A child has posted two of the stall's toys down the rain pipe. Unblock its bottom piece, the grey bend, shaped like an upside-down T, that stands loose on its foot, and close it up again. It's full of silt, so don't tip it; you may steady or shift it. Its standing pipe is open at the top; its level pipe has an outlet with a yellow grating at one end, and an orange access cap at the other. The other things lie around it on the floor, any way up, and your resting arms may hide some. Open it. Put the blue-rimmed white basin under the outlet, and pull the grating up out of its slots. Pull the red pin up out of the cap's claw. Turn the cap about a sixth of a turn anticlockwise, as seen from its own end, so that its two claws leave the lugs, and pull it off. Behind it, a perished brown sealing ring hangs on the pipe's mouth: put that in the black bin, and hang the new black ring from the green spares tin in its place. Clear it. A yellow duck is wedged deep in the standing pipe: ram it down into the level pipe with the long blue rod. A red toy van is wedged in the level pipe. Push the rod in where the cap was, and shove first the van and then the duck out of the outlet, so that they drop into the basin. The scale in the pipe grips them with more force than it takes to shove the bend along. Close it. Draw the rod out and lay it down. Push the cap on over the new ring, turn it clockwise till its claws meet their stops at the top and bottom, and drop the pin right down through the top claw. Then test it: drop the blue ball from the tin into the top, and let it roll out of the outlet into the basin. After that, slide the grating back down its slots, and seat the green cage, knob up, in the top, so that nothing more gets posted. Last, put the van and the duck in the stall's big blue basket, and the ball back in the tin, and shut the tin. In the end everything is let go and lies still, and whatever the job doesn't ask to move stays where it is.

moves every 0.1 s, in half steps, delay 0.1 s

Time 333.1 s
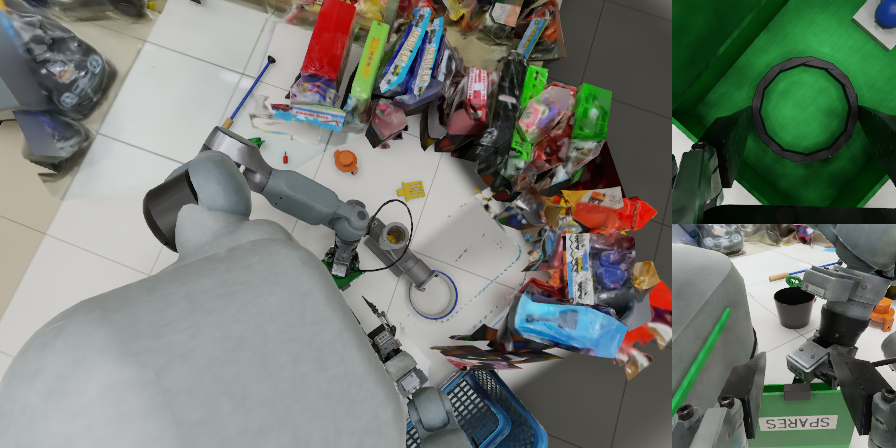C581 R510736234442532575580505559044e565640125 L500795259492592463402500522068e432687320

L505428515501506491490
L507426527503510483490
L503442546507518476490
L506456552506522471490
L502464555506524471490
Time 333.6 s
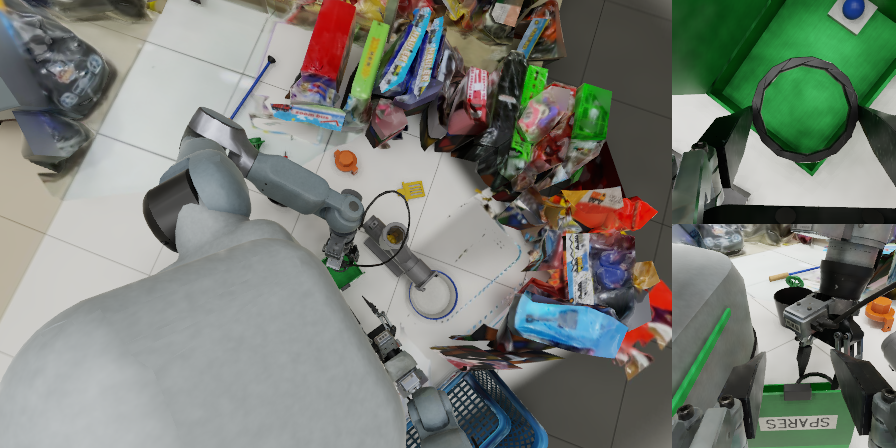C581 R510736234442532575580505559044e565640125 L501781266500594466406511531068e425678328

L499464556509524470490
L500462547507524469490
L498462538505526473490
L498462534507526474490
L500464531505526473490
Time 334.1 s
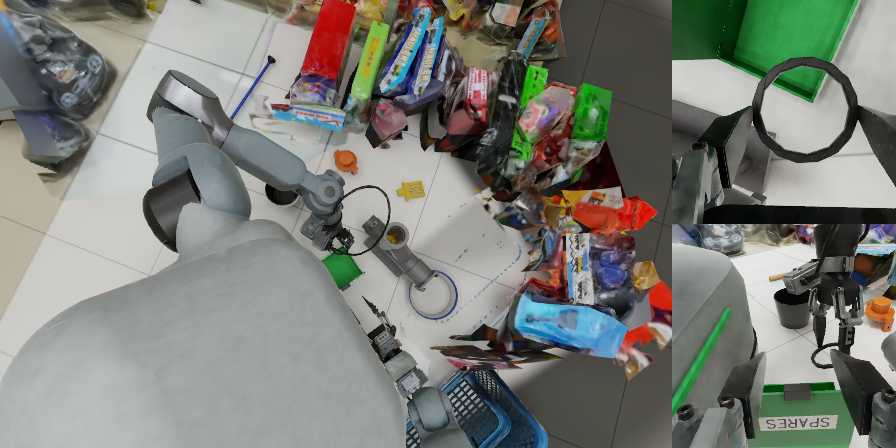C581 R510736234442532575580505559044e565640125 L501774278516594470419531551068e416664338

L498472522505526473490
L499482521507526474490
L500496512505524473490
L503510514503522472490
L497522517503522472490
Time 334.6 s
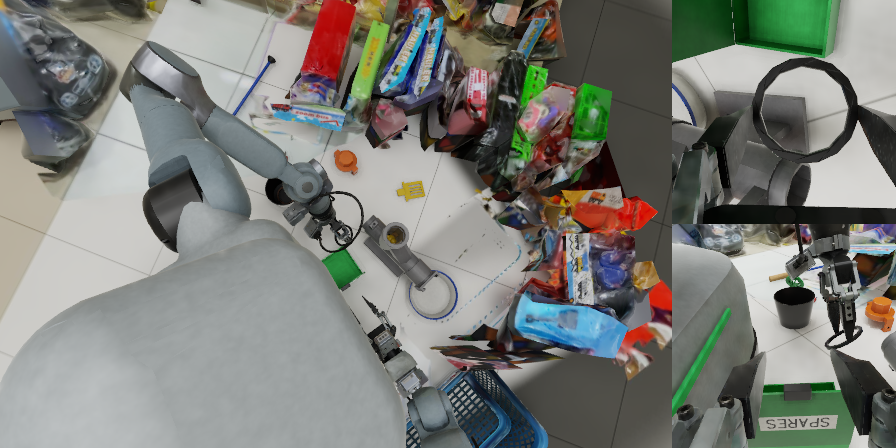C581 R510736234442532575580505559044e565640125 L503768284536588468448547571068e410650344

L495526520503522472490
L492516521504524474490
L493506524505524477490
L498494527505526477490
L501488529506528475490
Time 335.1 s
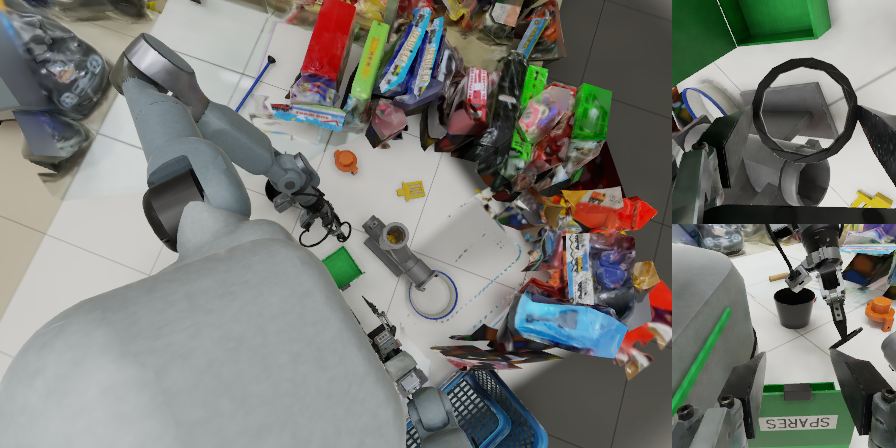C581 R510736234442532575580505559044e565640125 L503771288549577460479555581068e409646345

L510484534508528475490
L513484533507526476490
L518482532506526475490
L519486535507526474490
L523490535509524473490
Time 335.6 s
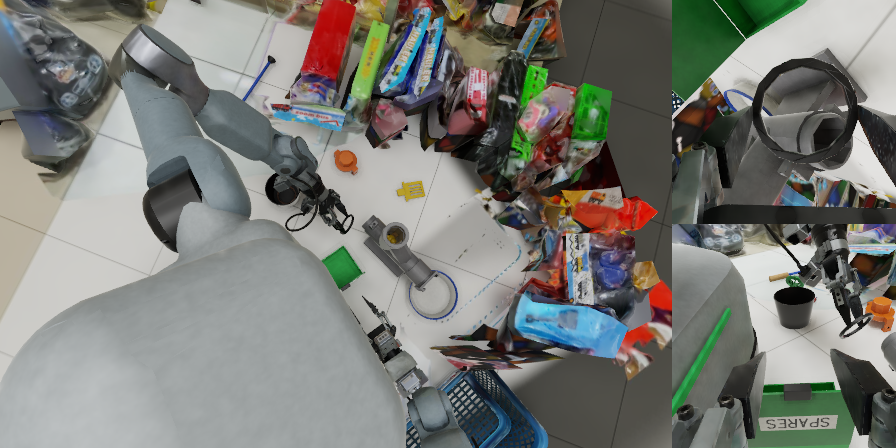C581 R510736234442532575580505559044e565640125 L506766294555567450514552584068e410644347

L525494532507524474490
L529498525505526473490
L532506529506524471490
L533510522506522471490
L533514520506522471490
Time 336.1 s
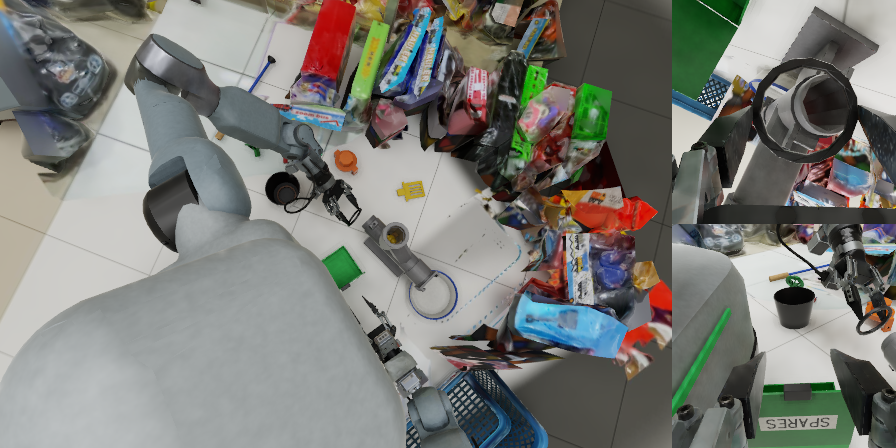C581 R510736234442532575580505559044e565640125 L513766299557555439546540579068e414650346

L521508515503512483490
L515512514503508488490
L516510505502512485490
L517512503502510485490
L515510507501510487490e514532485
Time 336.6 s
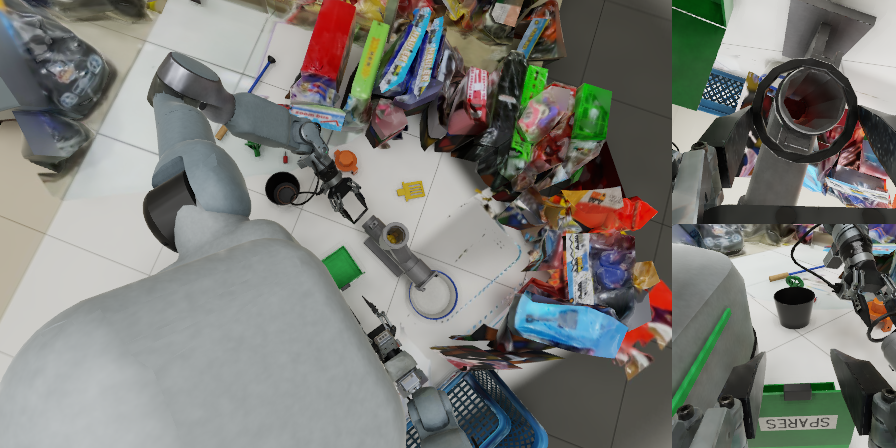C581 R510736234442532575580505559044e565640125 L518768301557547433562529573068e419658343

L507508504500506493490e506522487
L512506507500502493490
L508506502501506491490
L512508500502508489490
L512504503502504492490
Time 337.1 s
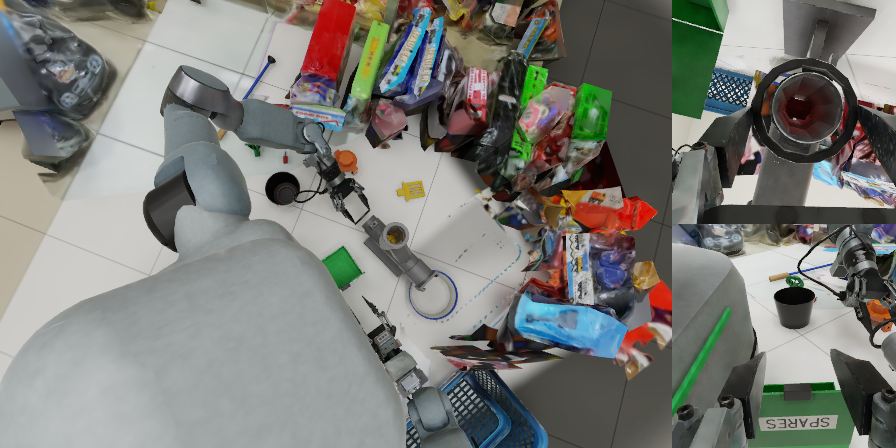C581 R510736234442532575580505559044e565640125 L520771300556543429569524569068e422664341

L507502504
L502500504
L502498504
L503498502
L503498502
L503498502
L503498502
L503496502
L503496502
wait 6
L505500491
L511502486498498499490
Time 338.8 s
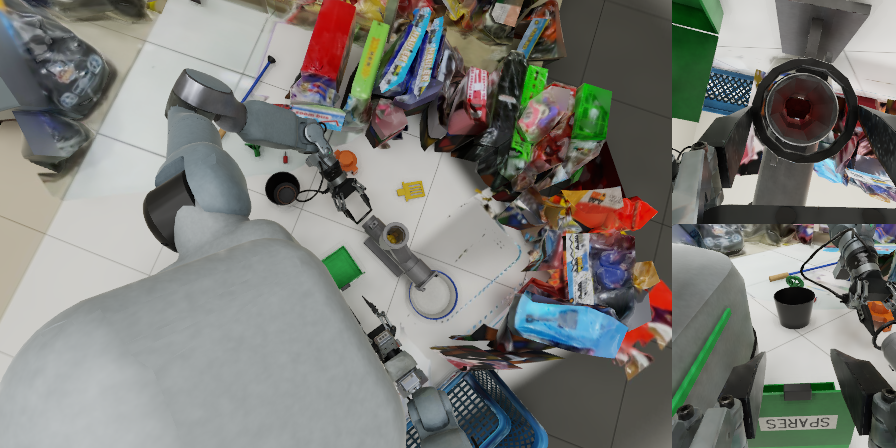C581 R510736234442532575580505559044e565640125 L521771300556542429570522568068e424666340

L508502486
L506504487
L506504490
L506504487
L507502485e494514487
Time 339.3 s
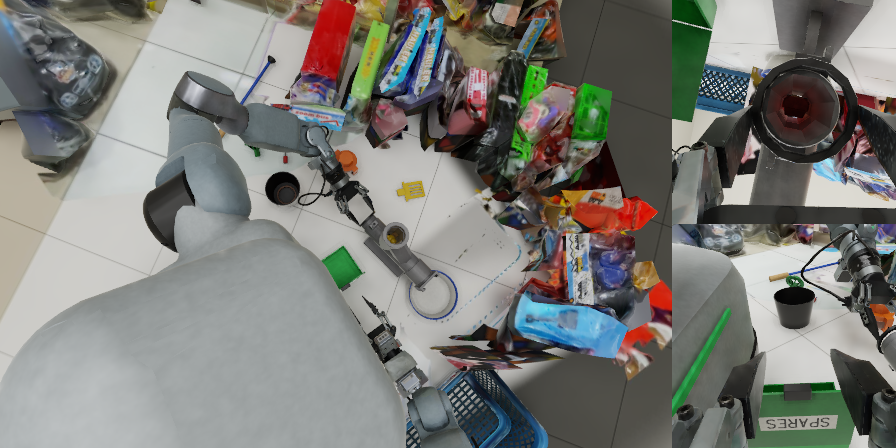C581 R510736234442532575580505559044e565640125 L524771298557541429569522569068e424667339

L510502487e495514485
L511498490
L503500495
hold
hold
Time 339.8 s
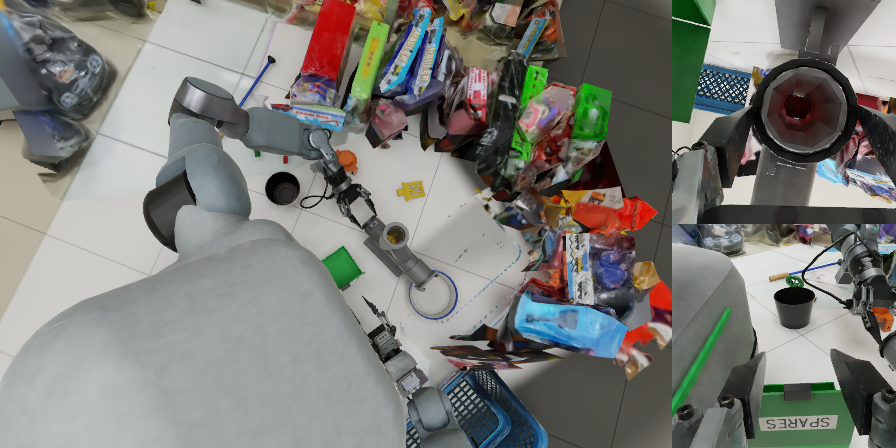C581 R510736234442533575580505559044e565640125 L525771296557541429570522568068e424669338

hold
L501500498500500500514
L501500498500500500513
L501500498500500500511
hold
hold
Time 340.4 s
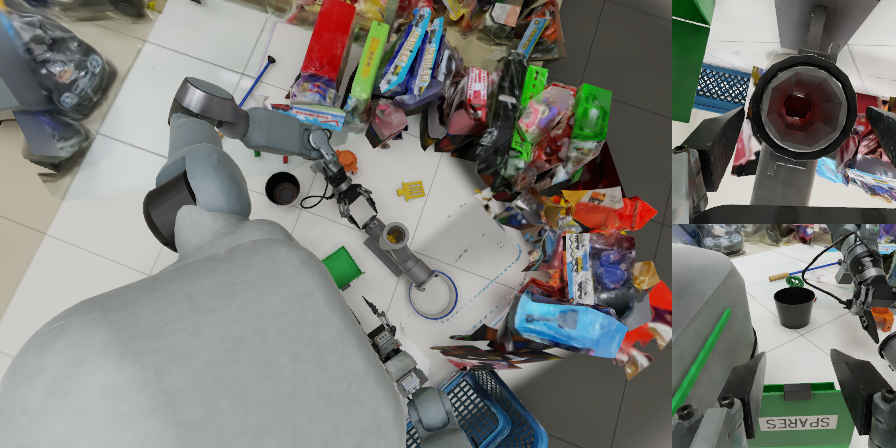C581 R510736234442532575580505559044e565640125 L525771296557541429570522568079e423668338

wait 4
L484490518
L468478537
L453476551501494503500
L448478551501490503500
L457486532501492503500
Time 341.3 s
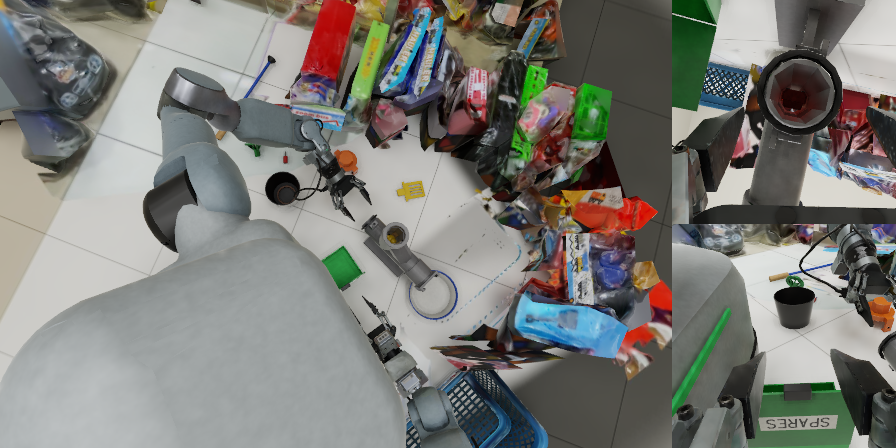C581 R510736234442533575580505559044e565640125 L519768303559542431567523570079e419663340

L455492529501484505500
L446490531503474507500e442450500
L447496522502480508500e449458495
L448494520500478507500
L446490531502472508500
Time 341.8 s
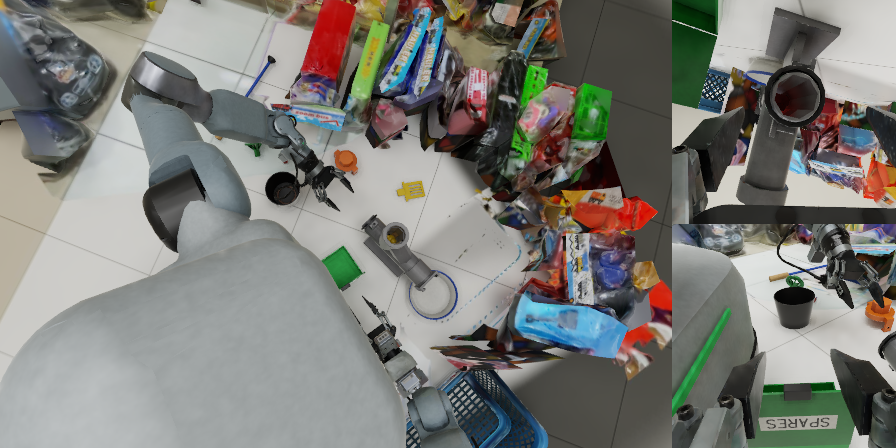C581 R510736234442533575580505559044e565640125 L508766312568546443553524582079e408652341

L445496521502480508500
L450494517500480507500
L444492527502472508500
L448496520502480508500e478458501
L450496514500482507500e480464498
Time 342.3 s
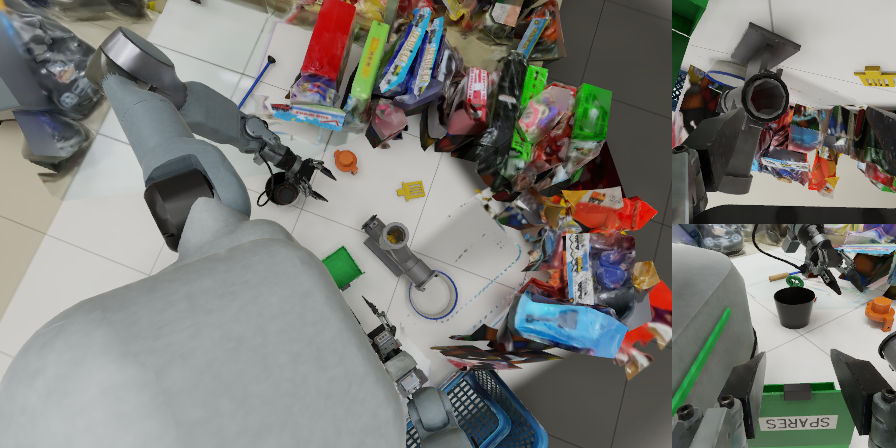C581 R510736234442533575580505559044e565640125 L495765320575552461530525592079e402639343

L445494530502474508500
L449496523502480508500
L449498518500480507500
L441498528500474507500
L441502520502480508500
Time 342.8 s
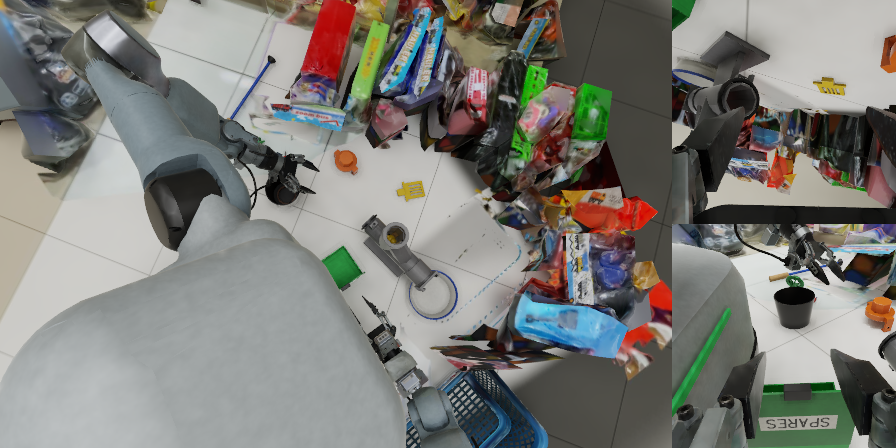C581 R510736234442533575580505559044e565640125 L483764327579557478509525597079e400630344

L444504520502480508500e492478498
L440502529502476508500e487480494
L442502530502476508500
L443506529500478507500
L442506535501476505500
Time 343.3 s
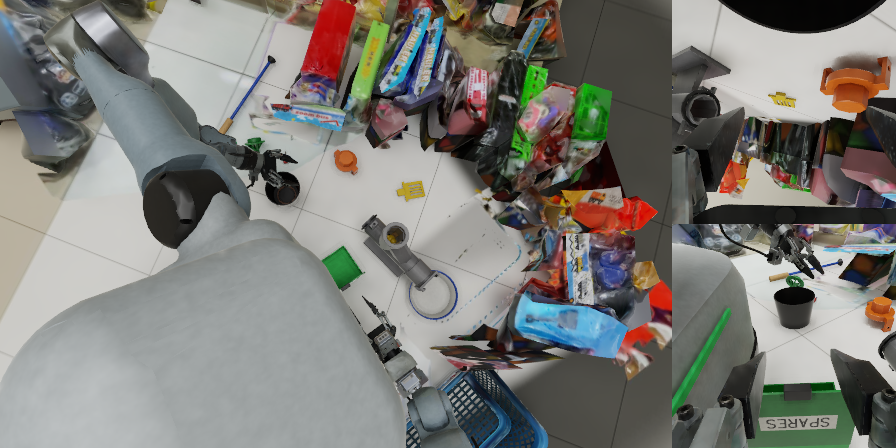C581 R510736234442533575580505559044e565640125 L468765335577563496487523596079e398625343

L438508537503476507500
L435510538504478509500
L437512539502478508500
L436514541503478507500e465500465
L458508526502486504500e464502462
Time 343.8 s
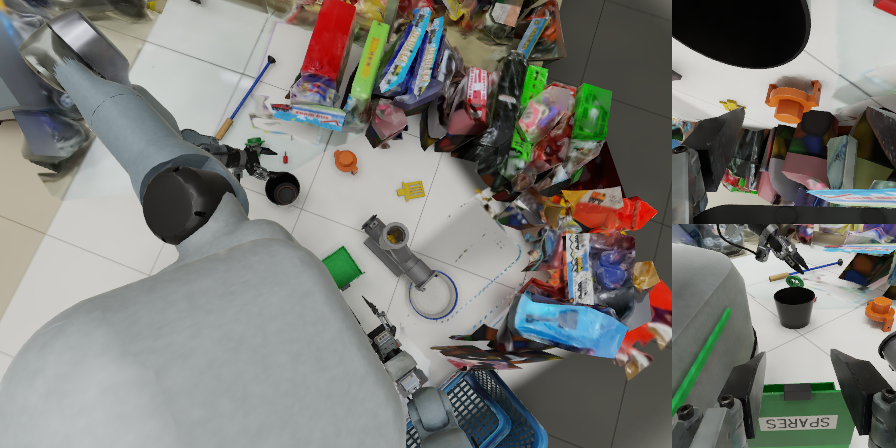C581 R510736234442533575580505559044e565640125 L453767344572568512466520592079e391623338

L457510528502486504500
L449514537502484504500
L437520539503482507500
L457512525501488505500e463508449
L459512525501488505500e457510439
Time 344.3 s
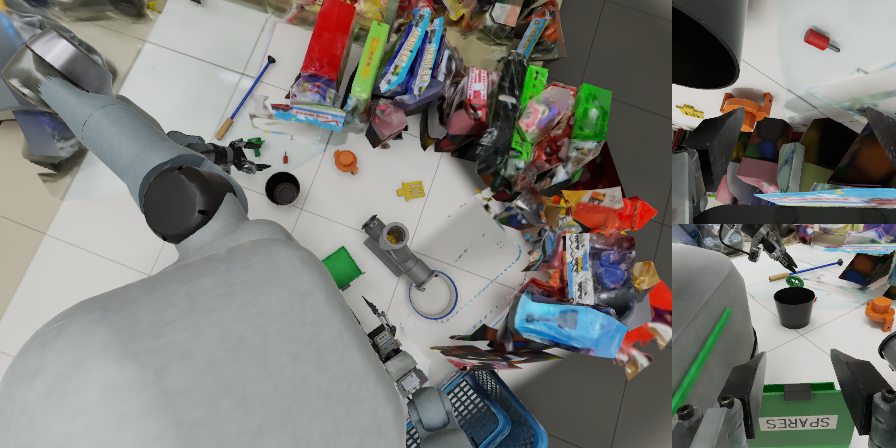C581 R510736234442533575580505559044e565640125 L442770351567570523453517587079e385624331

L449512542504482505500
L440518545504480505500
L460512527502488504500e476516455
L458514526502488504500e474518447
L449514542502482504500
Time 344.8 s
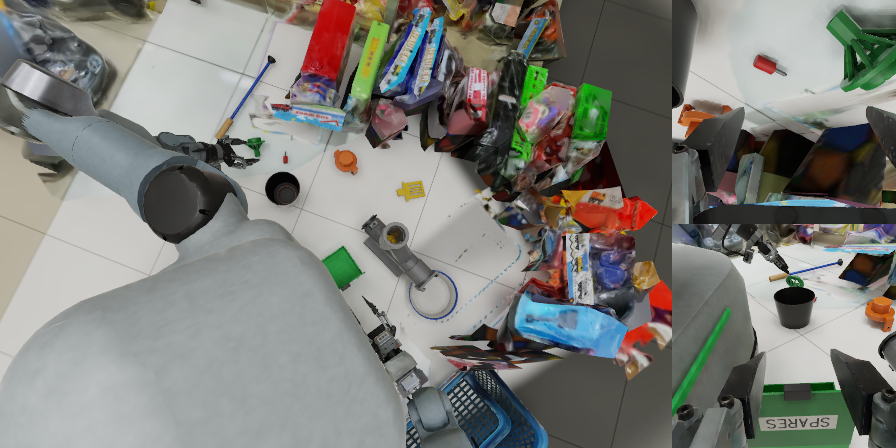C581 R510736234442533575580505559044e565640125 L429775357560573532441513580079e376628317

L438518544503480507500
L462510528502488504500e487518467
L460512527502488504500e487520459
L448514539502482504500
L440518545503480507500
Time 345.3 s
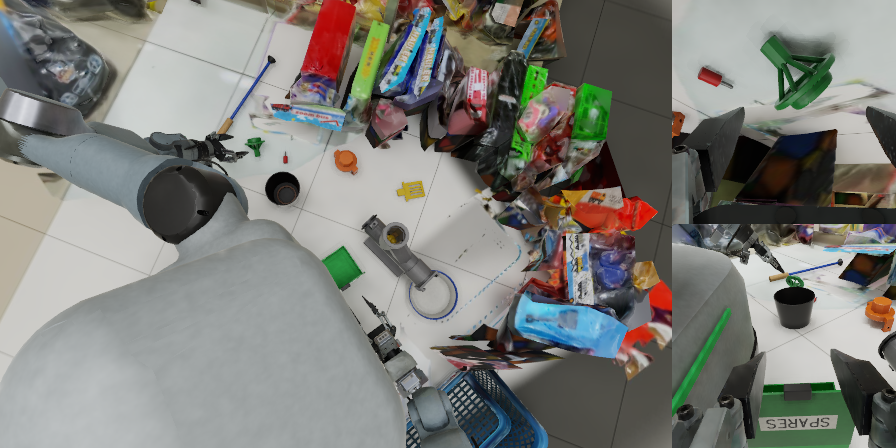C581 R510736234442533575580505559044e565640125 L417779365551575541430509570079e373632309

L462512528502488504500
L460514527502488504500
L451516531501484505500e497524477
L448516532501484505500e498526476
L458512531502486504500
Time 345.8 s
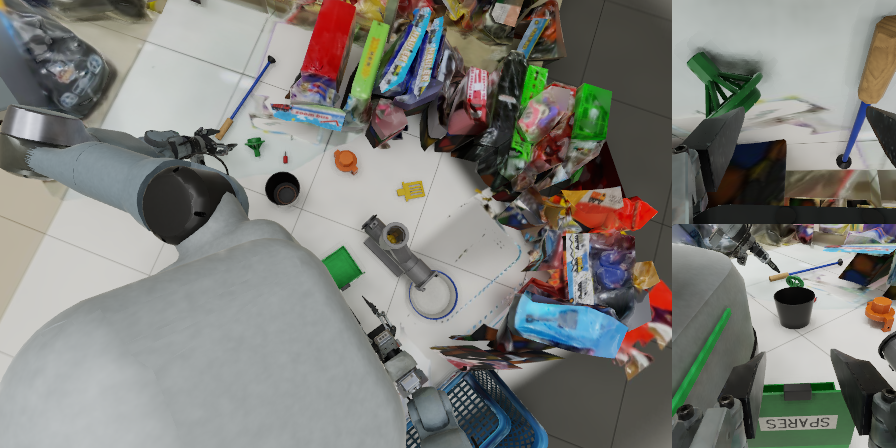C581 R510736234442533575580505559044e565640125 L405783373542577549420505560079e373637305

L467510527502490501500
L474508519502492501500
L475506515501494503500
L481506512501494503500
L484504511
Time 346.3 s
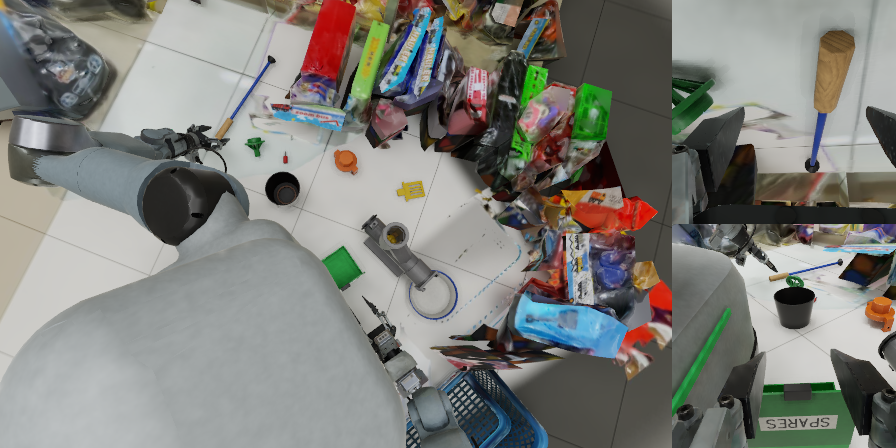C581 R510736234442533575580505559044e565640125 L397785378536577552416503554079e373641303

L487504511502496501500
L486504508502496501500
L486506508500496500500
L489504507499496502500
L495502504
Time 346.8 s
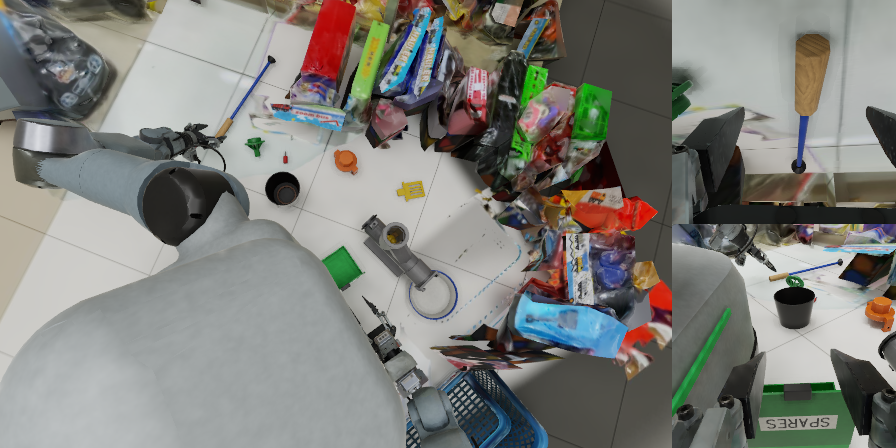C581 R510736234442533575580505559044e565640125 L394786380534577554414502551079e373642303

hold
hold
hold
L504516512501500498465
L507532519503500499465
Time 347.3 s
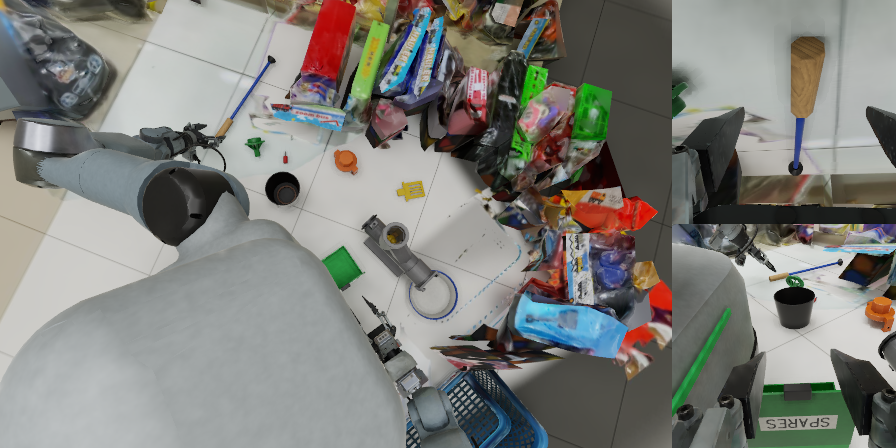C581 R510736234442533575580505559044e565640125 L394786381533577554414502550075e374643303

L503526514503500499474
L502522508500500500492
L503522511
L507522511
L503516507
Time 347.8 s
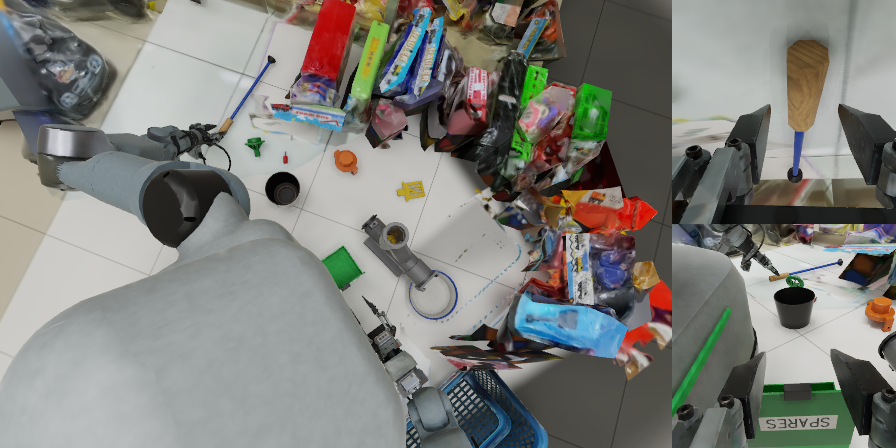C581 R510736234442533575580505559044e565640125 L396792385533576555414501550045e377650304

L501512503
L502512504
L504514505
L504514505
L502514504
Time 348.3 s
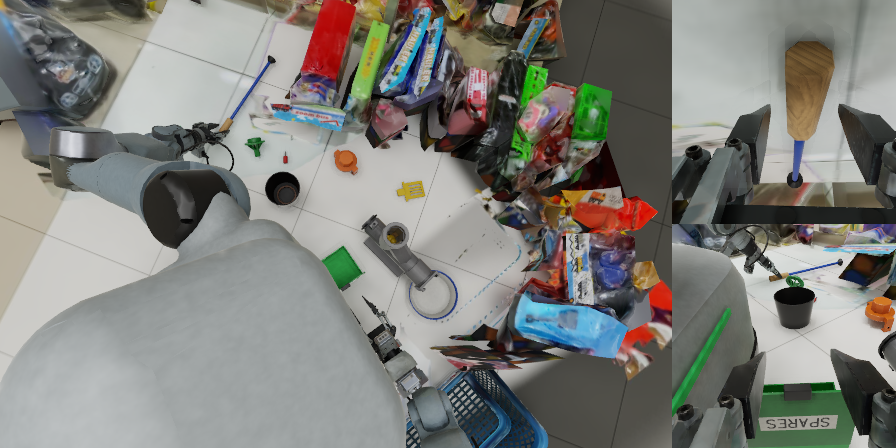C581 R510736234442533575580505559044e565640125 L397795387533576555414501550045e379654304

L502510501
L499506497
L498504496
L498504496
L500504496
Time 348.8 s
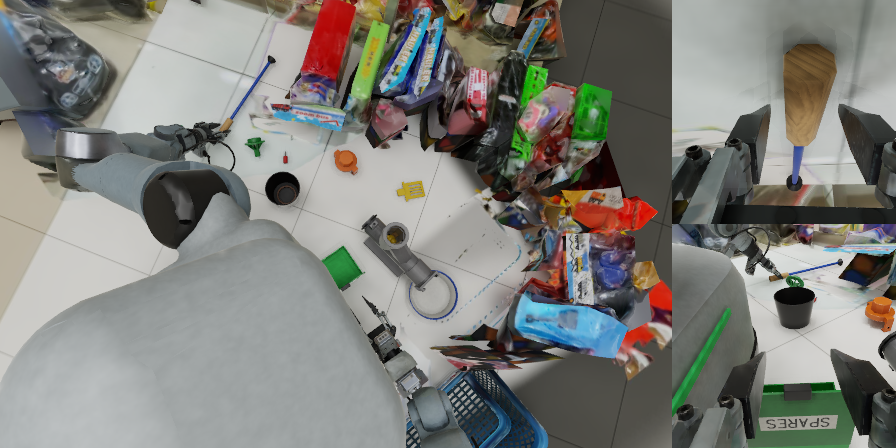C581 R510736234442533575580505559044e565640125 L397796388533576555414501550045e380655305

L500502496
L499502495
L500502496
L500502496
L500502496
L499502497
L499502497
L499502497
L499502497
L499502497500502500460
L499502497500502500460
L498500499501500498466
L500500500501500498478
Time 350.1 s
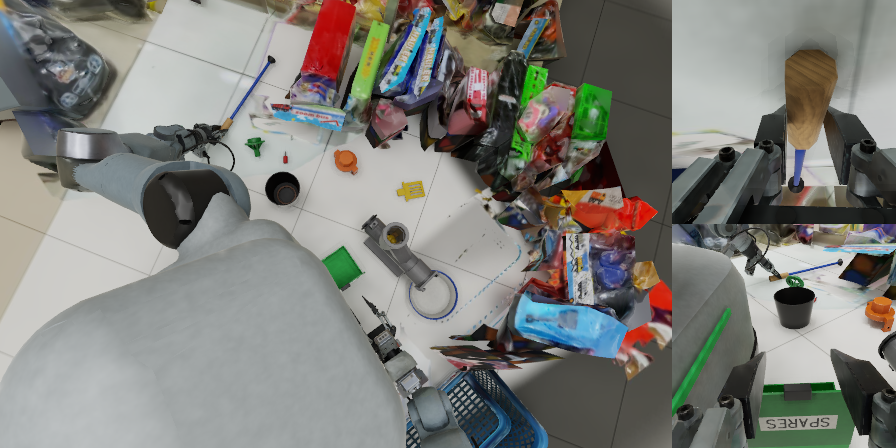C581 R510736234442533575580505559044e565640125 L397797387534577555414501551023e380656305

L500500500500500500478
L500500500500500500478
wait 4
L500472500
L500444500
L502426504
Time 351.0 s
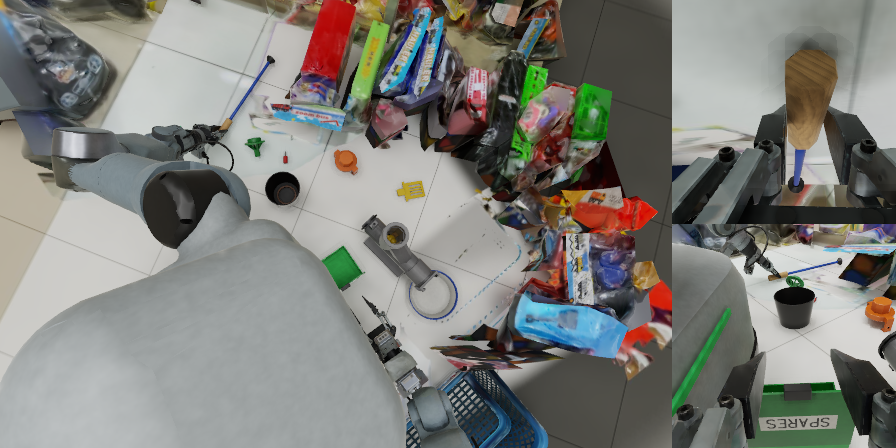C581 R510736234442533575580505559044e565640125 L396794386534577555414502551023e379652305

L507422504
L522418495496490495490
L538414488493480489490
L560418478489474484490
L563424477489470484490e484422492
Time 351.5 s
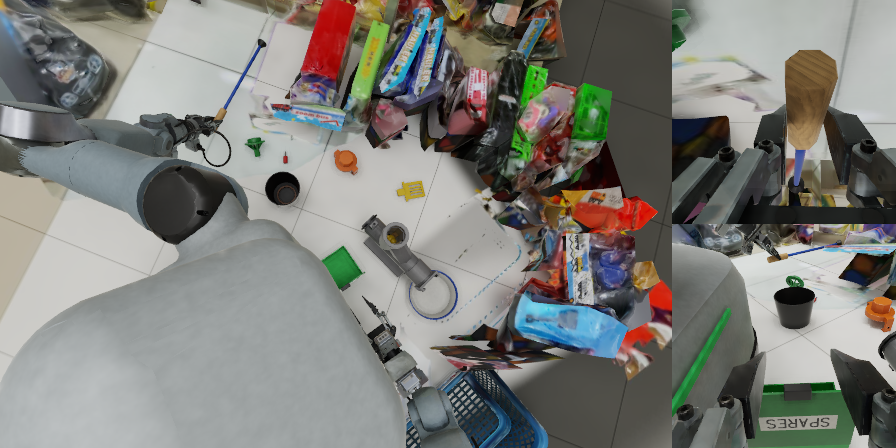C581 R510736234442533575580505559044e565640125 L398776386531577556410506543023e372633305

L574424477486470485490e488428493
L578426472483472485490
L587418476483472485490
L587418473481472489490
L591412473481474489490
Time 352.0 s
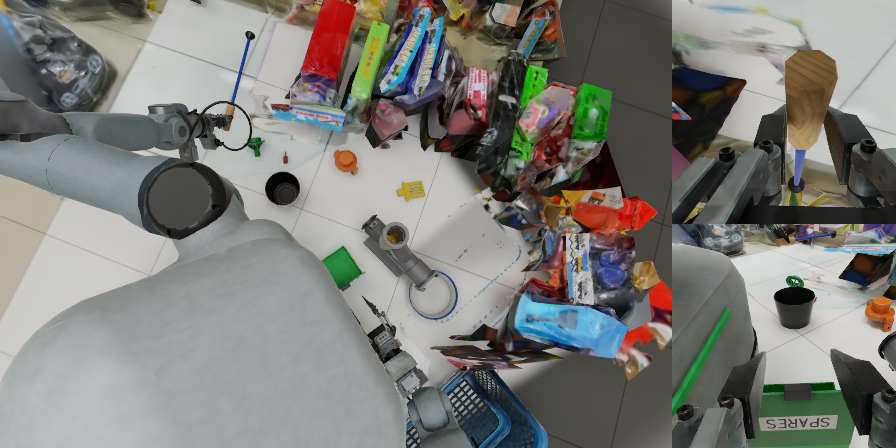C581 R510736234442533575580505559044e565640125 L415757378523583551403522509023e368616300

L594408472479474488490
L583404471478474489490e489496449
L579398473480474490490e488512446
L571394480482472487490
L565394481483474485490
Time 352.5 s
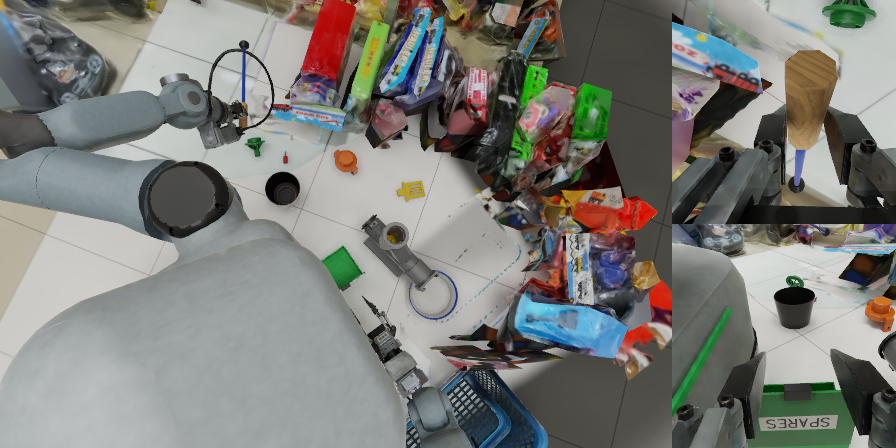C581 R510736234442533575580505559044e565640125 L434735368518591538407528477023e366612291

L548398482483474485490e494520464
L544398482483476485490e496528465
L547398484484476481490
L547396484484476481490
L547398477484476481490
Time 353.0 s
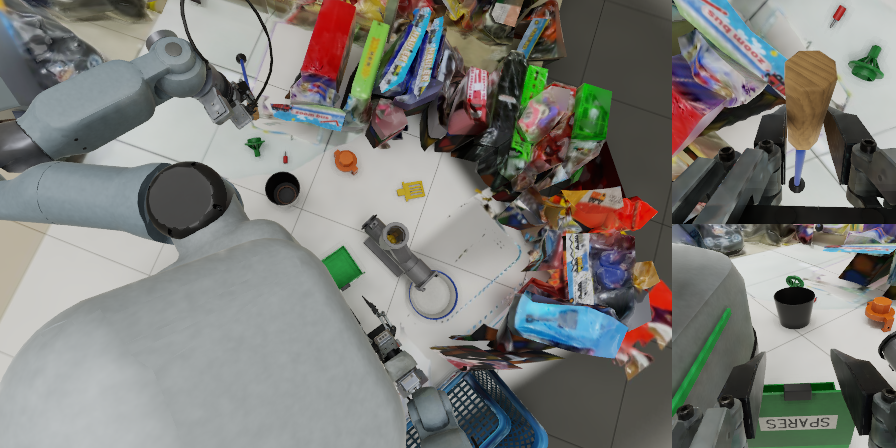C581 R510736234442533575580505559044e565640125 L446710360524594524421533449023e365616284

L553400474483480478490e500514496
L560404466480486479490e501508505
L563408466482488480490
L569414460483494482490
L572420455481498481490e503480530
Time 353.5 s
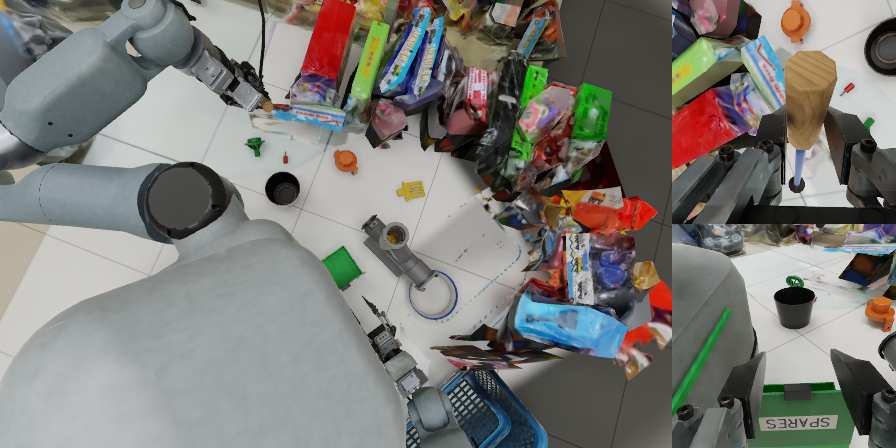C581 R510736234442533575580505559044e565640125 L462686350539592510437534430023e365617285

L577426450481502481490e505472538
L572432450480502486490
L576436443478506487490
L577438442478508487490
L565450450481508489490e513488552
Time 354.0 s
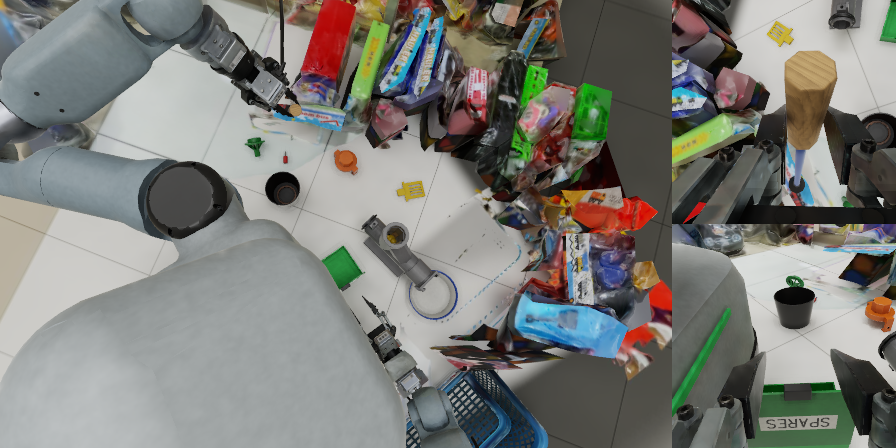C581 R510736234442533575580505559044e565640125 L482668335552585490440528425023e367615295

L553462459486508492490e514484543
L548468463488506493490
L533478476491504495490
L535478472490506497490
L546472462487508494490
